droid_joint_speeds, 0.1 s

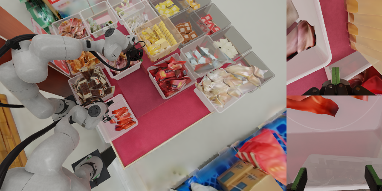R joints 26 11 24 -148 25 168 115, 311 104 46, 0 25 -97, -100 -3 -1, 91. L joints 21 28 -21 -104 -18 154 -60, 750 257 179, 42 -28 -87, 88 -10 46, 0. Camera 531 -180 1072, 9 19 -98, 86 -50 -2

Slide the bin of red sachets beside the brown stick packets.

[0.00, 0.02, 0.00, 0.03, 0.01, -0.02, -0.02, 0.00, 0.00, 0.00, 0.00, 0.00, 0.00, 0.00, 0.00, 1.00]
